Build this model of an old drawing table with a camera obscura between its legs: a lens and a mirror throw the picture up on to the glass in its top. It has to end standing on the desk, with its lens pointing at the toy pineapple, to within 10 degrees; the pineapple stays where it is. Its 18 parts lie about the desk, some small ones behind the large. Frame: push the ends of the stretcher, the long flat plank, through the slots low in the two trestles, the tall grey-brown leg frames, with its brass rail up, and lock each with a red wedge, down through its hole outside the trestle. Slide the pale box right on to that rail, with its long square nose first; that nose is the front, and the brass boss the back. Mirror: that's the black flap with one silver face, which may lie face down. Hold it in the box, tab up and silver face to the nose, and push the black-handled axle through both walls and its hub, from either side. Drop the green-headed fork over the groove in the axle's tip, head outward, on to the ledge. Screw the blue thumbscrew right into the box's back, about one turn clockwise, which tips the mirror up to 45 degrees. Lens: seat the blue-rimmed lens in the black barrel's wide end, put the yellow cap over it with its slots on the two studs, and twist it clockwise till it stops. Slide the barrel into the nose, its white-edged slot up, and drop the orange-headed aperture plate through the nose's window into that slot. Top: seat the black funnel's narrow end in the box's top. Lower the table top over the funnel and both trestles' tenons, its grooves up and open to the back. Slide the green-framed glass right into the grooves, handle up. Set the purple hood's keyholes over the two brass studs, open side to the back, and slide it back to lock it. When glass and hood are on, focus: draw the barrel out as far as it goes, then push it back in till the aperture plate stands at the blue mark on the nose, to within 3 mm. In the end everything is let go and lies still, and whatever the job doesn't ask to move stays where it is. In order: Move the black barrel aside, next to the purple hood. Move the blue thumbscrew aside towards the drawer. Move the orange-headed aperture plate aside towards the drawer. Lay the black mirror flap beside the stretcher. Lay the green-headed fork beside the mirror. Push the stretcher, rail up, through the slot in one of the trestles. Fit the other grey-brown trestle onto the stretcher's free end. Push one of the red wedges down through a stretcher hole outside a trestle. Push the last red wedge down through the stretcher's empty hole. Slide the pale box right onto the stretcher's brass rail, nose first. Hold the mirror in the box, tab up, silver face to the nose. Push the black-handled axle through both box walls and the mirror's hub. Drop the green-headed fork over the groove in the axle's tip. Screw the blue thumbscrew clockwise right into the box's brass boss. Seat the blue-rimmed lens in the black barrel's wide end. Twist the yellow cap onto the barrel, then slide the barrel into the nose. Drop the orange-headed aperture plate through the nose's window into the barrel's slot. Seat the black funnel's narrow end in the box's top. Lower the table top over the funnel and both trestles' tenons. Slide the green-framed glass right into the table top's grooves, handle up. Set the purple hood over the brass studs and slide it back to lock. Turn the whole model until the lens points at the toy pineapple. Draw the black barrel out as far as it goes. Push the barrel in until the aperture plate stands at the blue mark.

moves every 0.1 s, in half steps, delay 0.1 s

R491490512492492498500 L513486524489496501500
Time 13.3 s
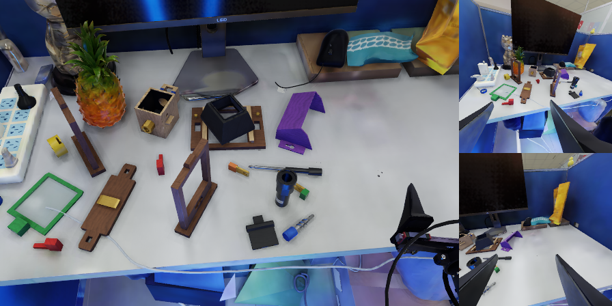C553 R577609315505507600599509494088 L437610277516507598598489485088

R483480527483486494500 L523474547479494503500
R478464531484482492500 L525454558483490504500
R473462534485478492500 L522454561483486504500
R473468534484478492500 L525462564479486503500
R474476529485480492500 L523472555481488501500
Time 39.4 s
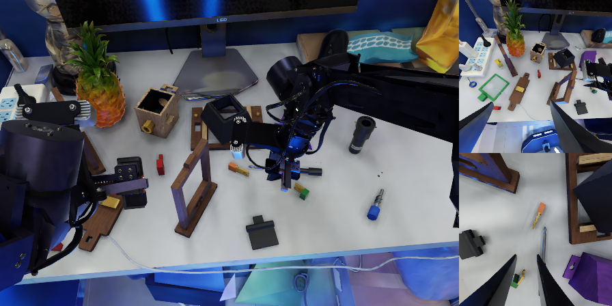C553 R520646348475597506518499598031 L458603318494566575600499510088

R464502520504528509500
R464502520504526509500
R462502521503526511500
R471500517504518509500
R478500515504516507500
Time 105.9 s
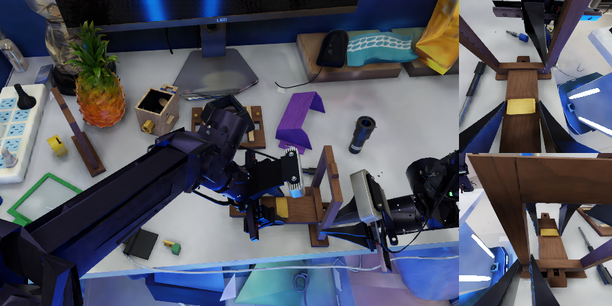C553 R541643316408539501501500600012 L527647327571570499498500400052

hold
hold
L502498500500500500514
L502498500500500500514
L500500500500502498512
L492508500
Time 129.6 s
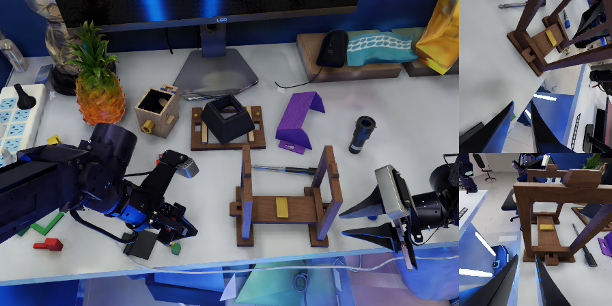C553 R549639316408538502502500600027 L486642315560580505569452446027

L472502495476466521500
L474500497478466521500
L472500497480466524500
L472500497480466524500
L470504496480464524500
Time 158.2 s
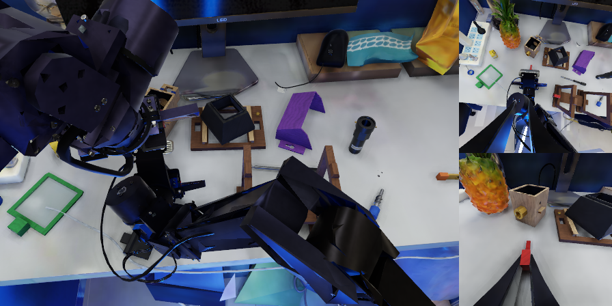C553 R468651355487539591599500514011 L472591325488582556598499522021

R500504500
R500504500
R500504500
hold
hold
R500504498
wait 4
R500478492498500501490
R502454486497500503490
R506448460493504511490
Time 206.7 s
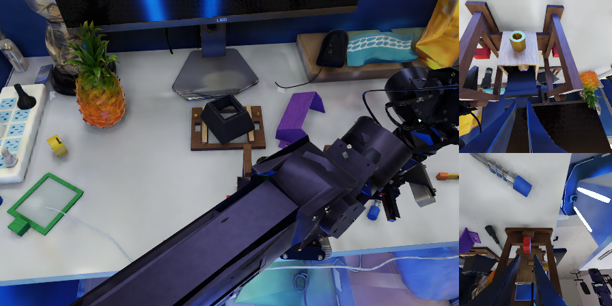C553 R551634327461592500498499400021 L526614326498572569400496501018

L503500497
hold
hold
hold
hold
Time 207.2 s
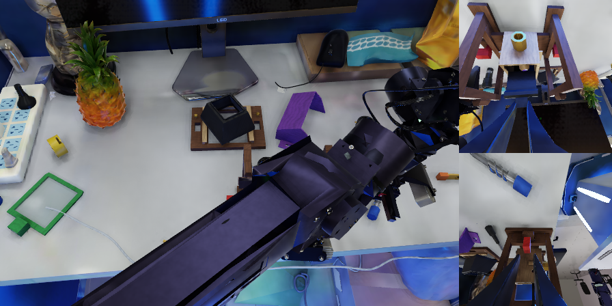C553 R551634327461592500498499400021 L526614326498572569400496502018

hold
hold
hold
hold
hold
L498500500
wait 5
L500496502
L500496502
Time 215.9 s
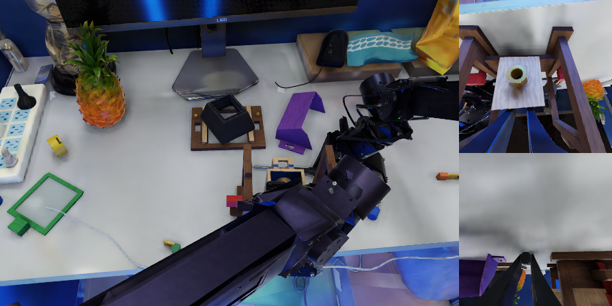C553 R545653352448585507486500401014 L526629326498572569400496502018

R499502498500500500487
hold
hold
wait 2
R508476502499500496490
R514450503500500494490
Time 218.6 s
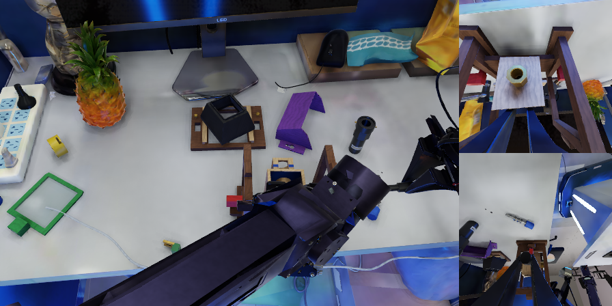C553 R574630328456590500498499400014 L526629326498572569400496502018

R479510493504500517490
R481506493504500516490
R484504496503500513490
R486502498503500511490
R486502498503500511490
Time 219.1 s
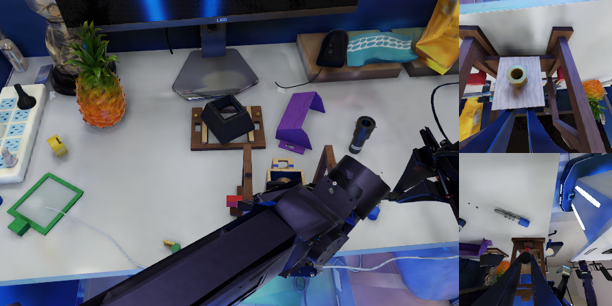C553 R571633325448585500498498400014 L526629326498572569400496502018

R486504497503500511490
R488502499503500511490
R491498502504500509490
R493494504502500507490
R495494503
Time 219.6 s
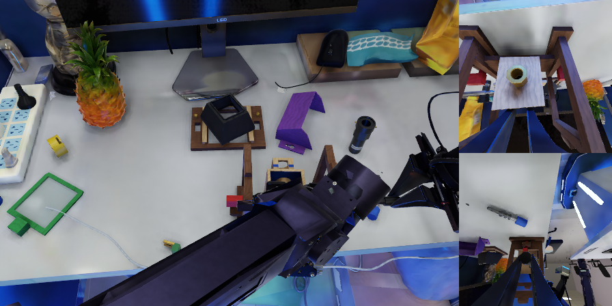C553 R570634324445583500498499400014 L526629326498572569400496502018

R495494503
R495494503
R495494503
R497494503
hold
hold
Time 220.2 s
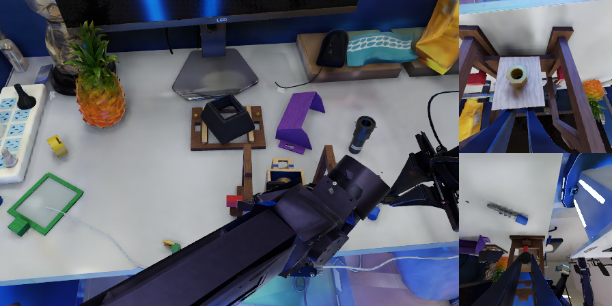C553 R569634325443582501498500400014 L526629326498572569400496502018

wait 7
R496500499500502498490
R490500498
R492500498
R496498499
hold
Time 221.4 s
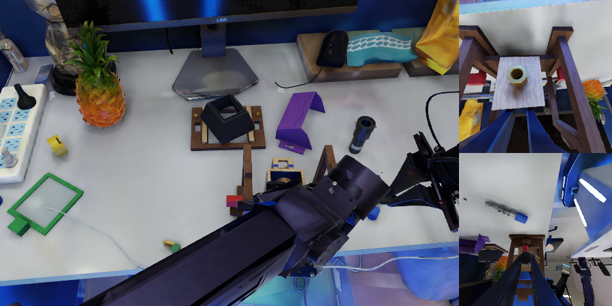C553 R568633324443582501498500400015 L526629326498572569400496502018

hold
hold
hold
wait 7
R501502502499502498490
R501504502
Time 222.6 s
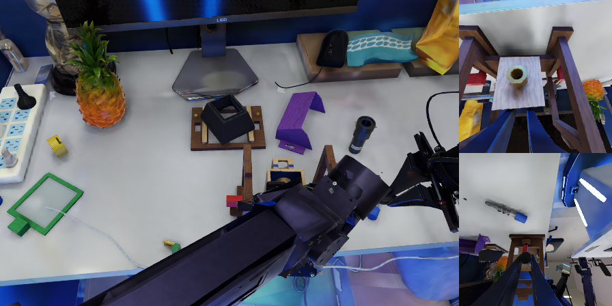C553 R568633324444583501497499400015 L526629326498572569400496502018

R501502502
R500502502
hold
hold
hold
hold
hold
hold
hold
hold
hold
R500500500
R500498498
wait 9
R496500501
R492500500
R489500501
R489500501
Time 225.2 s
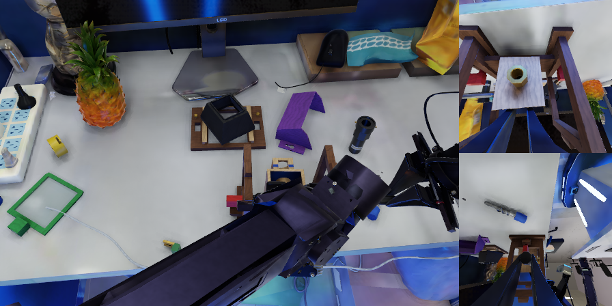C553 R567633324444583501497499400015 L526629326498572569400496502018

R489500501
R489500501
R489500501
R487500501
R491500502
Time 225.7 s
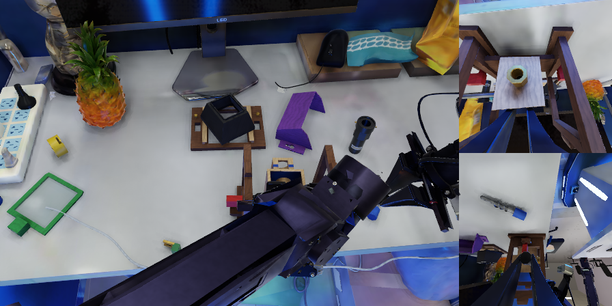C553 R565633324444583501497499400015 L526629326498572569400496502018

R496500501
hold
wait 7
R491500502
R483500504
R476500504
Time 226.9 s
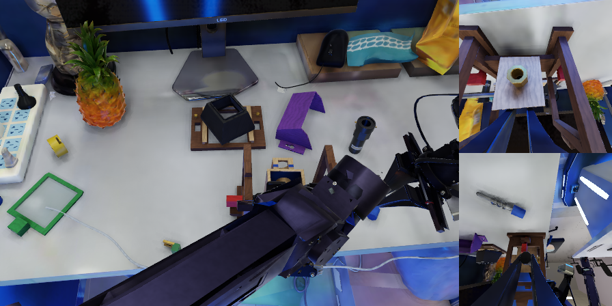C553 R563634324444583501497499400015 L526629326498572569400496502018

R477500502
R477500502501500502490
R479498503
R477498502
R475498502
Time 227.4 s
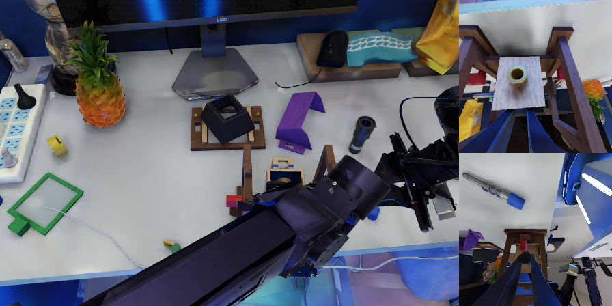C553 R558634325444583501497499400014 L526629326498572569400496501018

R471498501
R465496499499502506490 L504500499
R461494498498502510490 L509500498
R457492497499500512490 L511500497
R458490495498500514490 L514500495499504496490
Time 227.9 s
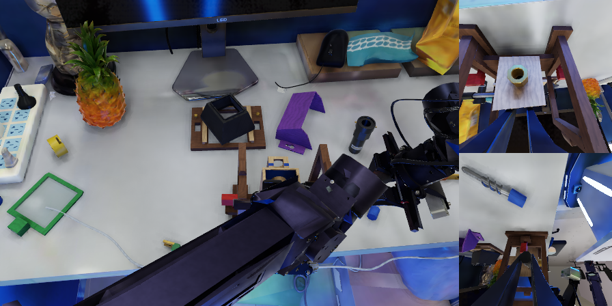C553 R556635325448585503496501400014 L524629327495572570400493500018

R456488495498498516490 L516502496498504493490
R452488496496498517490 L516502496498504493490
R448486495498498518490 L516500494498504493490
R443486496497498520490 L518502494498504493490
R448484495497498522490 L520502493498504491490
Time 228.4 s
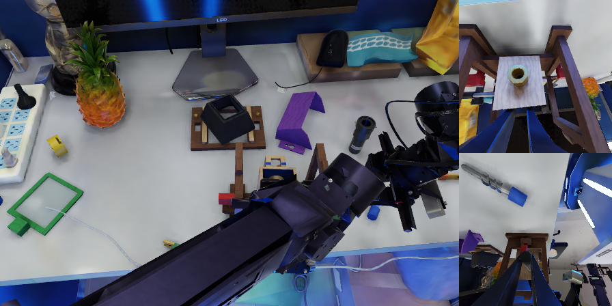C553 R555636326451587504495502400015 L523629327494571570400492499018

R450484493496496524490 L522502493498504491490
R452484492496496524490 L525502492498506491490
R452482492496496524490 L525502492498506491490
R452482492496496524490 L525502492498506491490
R452484492496496524490 L525502492498506491490
R452484492496496524490 L525502492498506491490
R452482492496496524490 L525502492498506491490
R452482492496496524490 L525502492498506491490
R452482492496496524490 L525502492498506491490
R452482492496496524490 L525502492498506491490
R452484492496496524490 L525502492498506491490
R452482492498496524490 L525502492496506491490
R500500500500500500490 L525502492496506491490
L525502492498506491490
L525502492496506491490
L525502492498506491490
R498498500498498500490 L520502493496506491490
R498496500499498498490 L518502494496506491490
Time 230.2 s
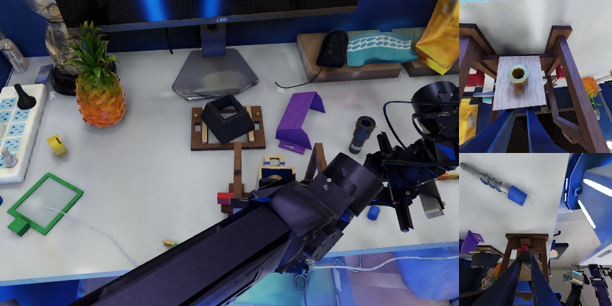C553 R555635326452588504495501400014 L523629327494571570400493499018

R496494499497498495490 L512502495496506493490
R496494499 L507502496496506493490
R500494498497498495490 L499502498497506497490
R502494499 L490502499
R502494500499498496490 L487502501
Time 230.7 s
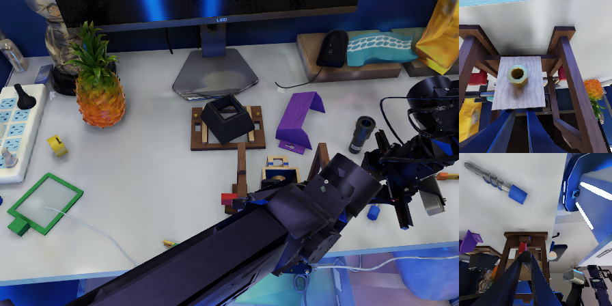C553 R554634326455589502496500400014 L524629327499572570400497502018

R504494501497500495490 L487500501
R502496500 L487500501
R502496500 L487500501
L487500501
L487500501
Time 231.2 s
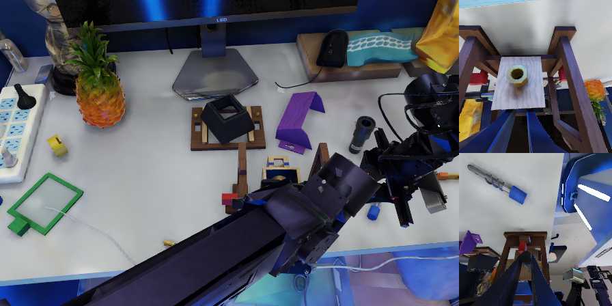C553 R554634325457590501496499400014 L525629327500572569400498503018

L487500501
L487500501
L487500501
L487500501
L487500501
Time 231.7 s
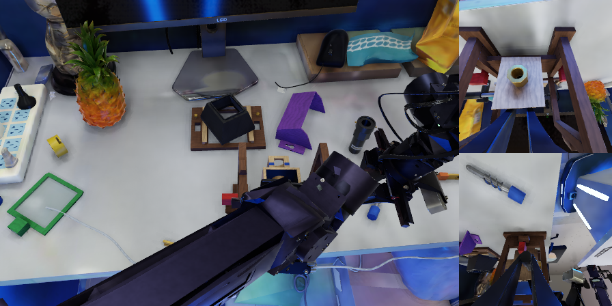C553 R554634325457590500496498400014 L524629327501573569400498503017

L489500501
L489500501
L491502502
L491502502
L491502502
L491502502
L491502502
L493502502
L494500500
L494502500
L494500500
L494500500
L494500500
L494500500
L496502501
L496502501
L496500501
L496500501
L496500501
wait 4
R500502502
R498500501502500499490
R493500502
R491500502
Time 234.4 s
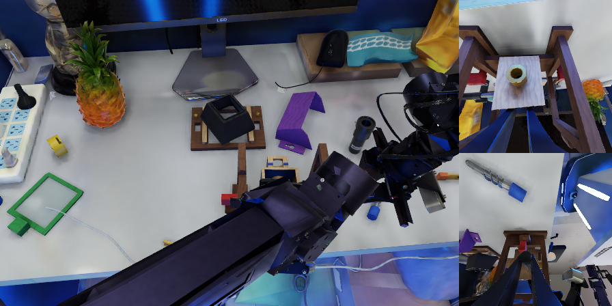C553 R553634326456590500497499400014 L524629327499572569400496502017

R489500501
R487500501
R485500500 L504502499
R484498500 L506502500
R482498499 L507500498
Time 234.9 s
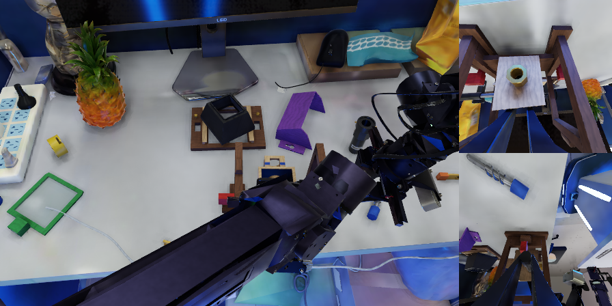C553 R552634326458591501497500400014 L522629327497572569400495501018

R480496499 L509500498
R482496499 L509500498
R484496500 L509500498
R484496500 L509500498
R484496500 L509500498
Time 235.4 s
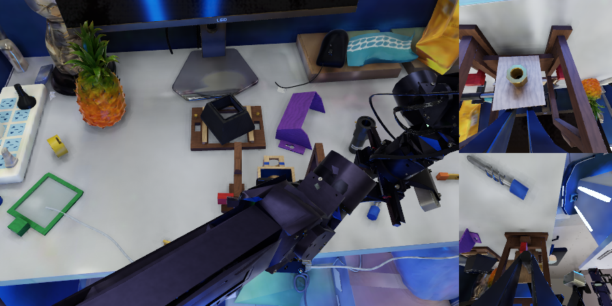C553 R552634326460591501497500400014 L522629327497572569400494502018

R484496500 L509500498
R484496500499502506490 L509500498
R486496498499502506490 L509500498
R488496499499500506490 L511502497
R488496499500500506490 L511500497
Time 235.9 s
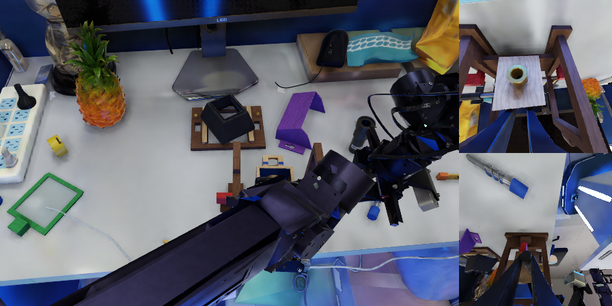C553 R551634326460592501496500400014 L522629328497572569400494501018

R488496499500500506490 L509500496
R488496499500500506490 L509500496
R490494499499500506490 L511502497
R490496498499500506490 L511500497
R490496498499498506490 L509500496
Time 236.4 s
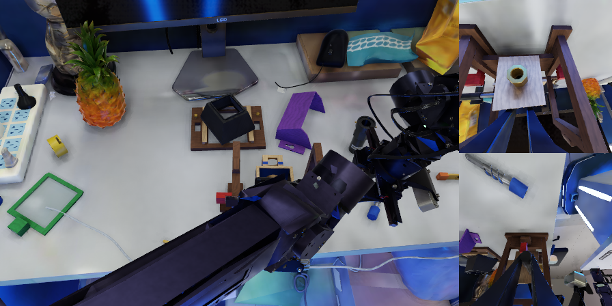C553 R551634326460592502495500400014 L522629328496572569400494501018

R490496499500498506490 L509500496
R490496498500498506490 L509500496
R490496498 L509500496
R490496499 L509502496
R492496498 L509500498
R496496499 L507502498
R496498499 L507502498
R496498499 L507502498
R496498499 L507502498
R497498497 L507502498
R497498497 L507502498
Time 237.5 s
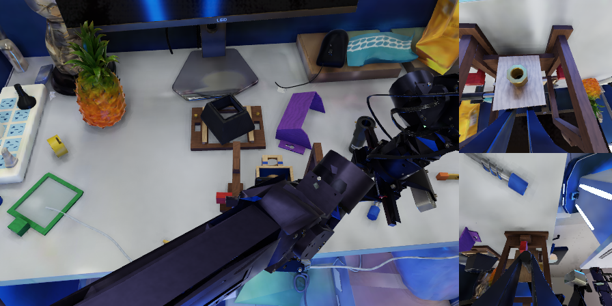C553 R550634326458591502496500400014 L522629328497572570400494501018

R497498497 L507502498
L507502498
L507502498
L507502498
L507502498
L507502498
L507502498
L507502498
R499498498498500500490 L504502499499502496514
L502500500497500495500
R502498500499500496490 L498500501497500495506
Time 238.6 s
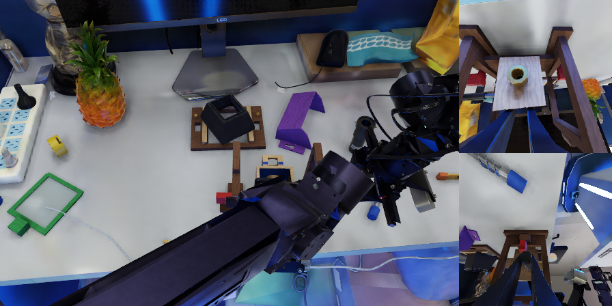C553 R548633326454589501497499400015 L523629327499573568400496503028

R520506503500502485490 L488494507501496496500
R520506503500502484490 L489496510
R522508503500500484490 L489496510
R522508503501500482490 L490496508
R522508503499500481490 L490496508
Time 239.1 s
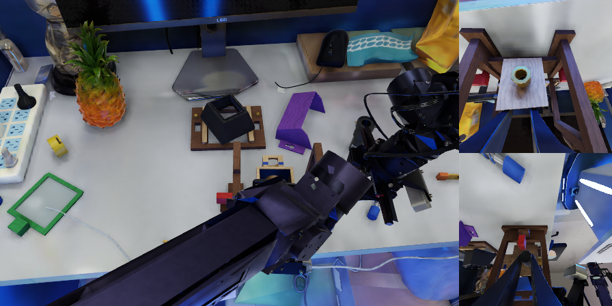C553 R548632326455589500497499400014 L523629327500573568400498502027

R520510503501500482490 L490496508
R516512502500502484490 L492498508
R512512501500502485490 L492498506
R508512502499502487490 L492498506
R505510503501500488490 L490496506
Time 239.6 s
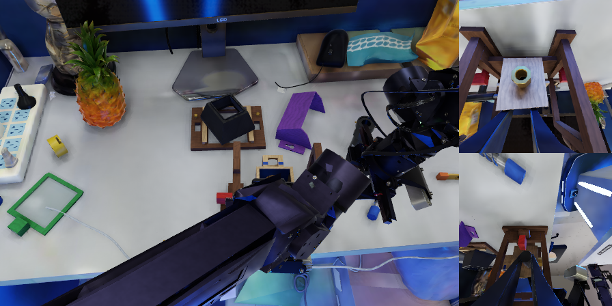C553 R548632326458591500496499400014 L523629327501573568400499502026

R501510502501500490490 L492496506
R498510501500500492490 L493498504
R495508503500500492490 L493496504
R498508501500500494490 L497496503
R501508502
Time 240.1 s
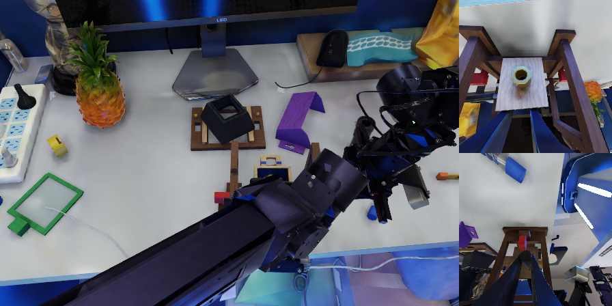C553 R547632326460592501496499400014 L521629328499573568400498501026

R502508500
R502508500
R502508500
R502508500
R504508501
R504506501
R506506501
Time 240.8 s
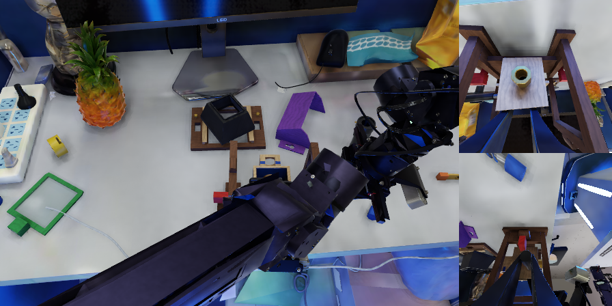C553 R546633326460592500496499400015 L521629328499573568400497501026

R506504500
R506504500
R506504500
R506504500
R508504500
R508504500
R508504500
R506502500
R506502500
R506502500
R506502500
R502502500
R498502500 L502500500
R494502500 L504500501
R490502499
R485500500
R482498499
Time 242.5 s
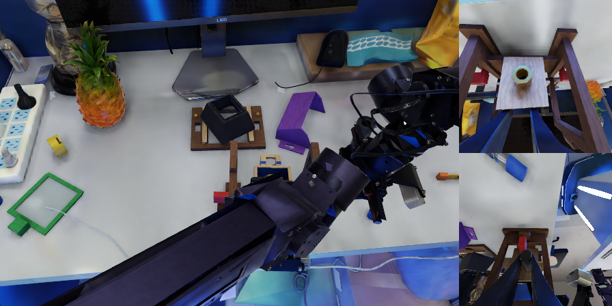C553 R545633326463593501496499400015 L522629328499573568400497501026

R484498500
R484498500
R488498499
R490498499
R494498499
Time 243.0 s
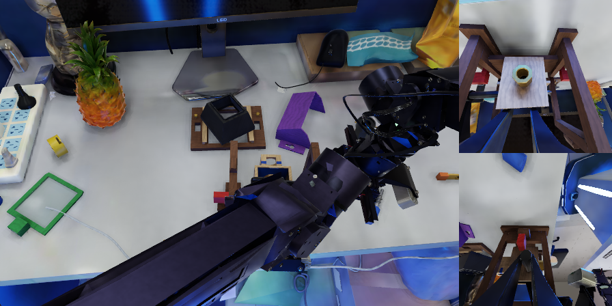C553 R543634326463593500496499400015 L522629328499573569400497501026

R496498499
R496498499
R496498499
R496498499
R496498499
R496498499
R496498499
R496498499
R496498499
R496498499
R496498499
R496498499
R496498499
R496498499
R496498499
R502498500 L494500499
R508500500 L488500499
R506500500501500502514 L490500499
R504500501502498500511 L490502499
R506500501503498497508 L487502501
R511502499501500494500 L487502501
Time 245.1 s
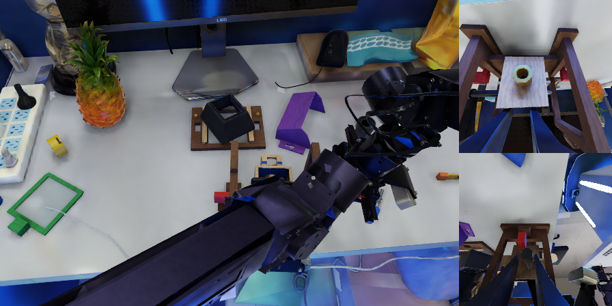C553 R543633327459591501496499400025 L522629328500573569400498502026

R511502499500500494500 L487502501
R511502499500500494500 L489502501
R525470498500500494500 L489476479
R538438497501500494500 L489452454
R532450502 L477452443490492498500
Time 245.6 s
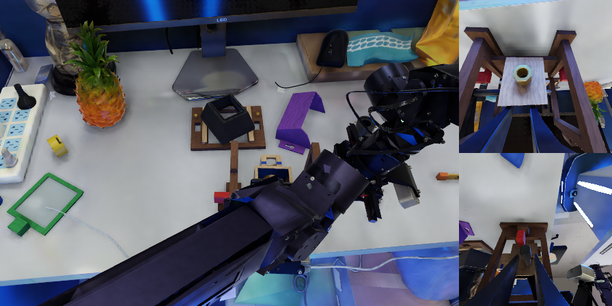C553 R545626326460592501496500400024 L523623322503573568400501503026

R519484499 L462474447483486496500
R509506498 L436508461472478495500
R508506502 L426522467467474492500
R508506502 L421526472466472489500
R508506502 L420528473468472488500
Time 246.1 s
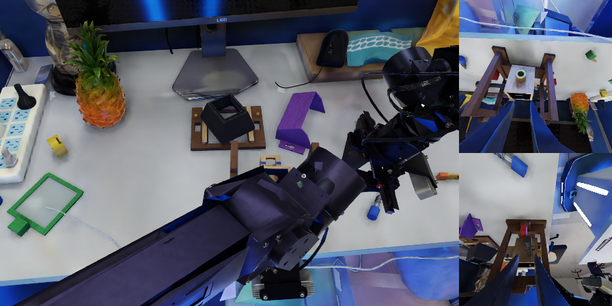C553 R546625326460592501497499400024 L513624313505586550401512488026

R506506501 L419532477468472488500
R503504503 L419532479468470488500
R503502503 L418534483468470488500
L420534484468470488500
L421534486468470488500
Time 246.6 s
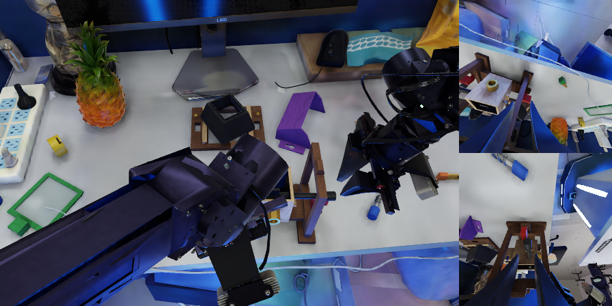C553 R547626326461592501497499400024 L499630309510594532408520467026

L423534487468470488500
L424536489468470488500
L428536490468470488500
L432534491468470488500
L436532492469470486500
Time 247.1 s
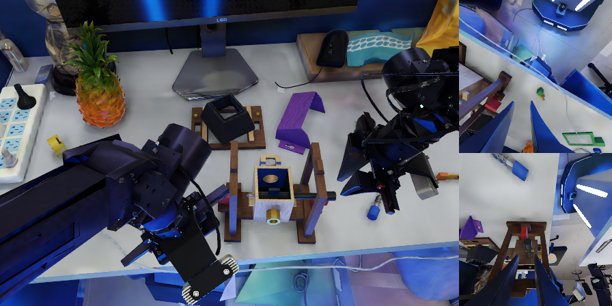C553 R547626326462592501497499400024 L484636308520597512422523441026

L439534495467470485500
L443536496464468487500
L450534495464468487500
L455530499466468487500
L462526503467470485500
